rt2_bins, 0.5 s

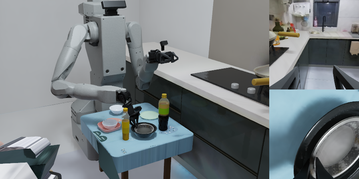R 566 -55 42, 35 22 -91, 78 48 41, 8. L 606 178 462, 99 7 12, 7 -100 0, 55. Camera 1974 -814 875, -83 44 -34, 47 88 0

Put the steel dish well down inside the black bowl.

0 106 121 156 128 126 143 207 128 128 128 128 128 128 97
